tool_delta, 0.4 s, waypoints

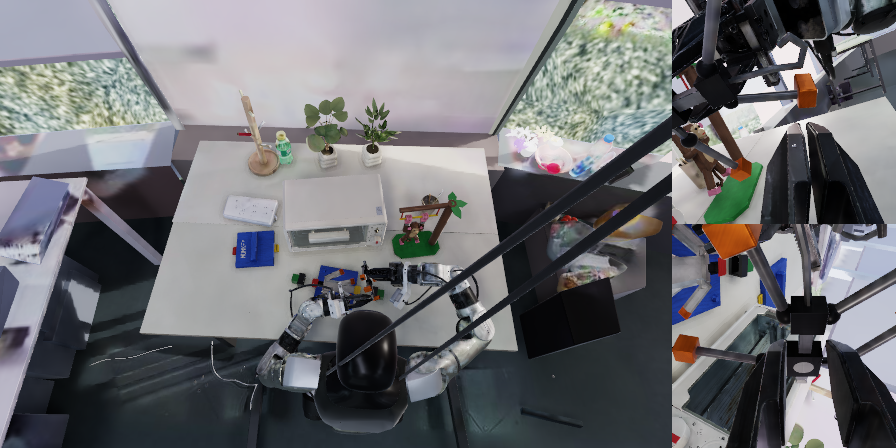R 85 931 345, -92 37 14, -39 -92 -8, 20. L 84 977 289, 97 -18 16, 22 40 -89, 0. Camera 1137, -1 88 47, 100 1 0

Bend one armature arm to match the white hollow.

R500501500500500500480 L487491487500498502500
